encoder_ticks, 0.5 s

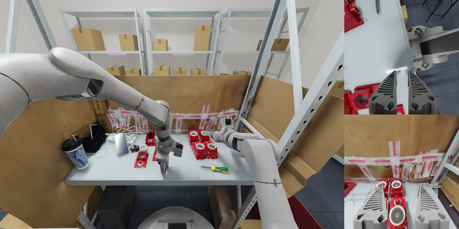R joints -71 -2 2 -130 2 -69 2, 500 -249 146, 87 0 -50, 0 -100 0, 119. L joints -34 18 130 -99 -55 43 -34, 316 64 16, 0 0 -100, -97 23 0, 41. Base. Camera -118 26 618, 88 0 -48, 0 -100 0
1243,2026,2076,569,2066,1263,2067,119,1664,2255,3532,926,1422,2538,1657,41,0,0,2048

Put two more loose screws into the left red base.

1243,2026,2076,569,2066,1263,2067,119,1664,2255,3534,926,1422,2538,1658,19,0,0,2048
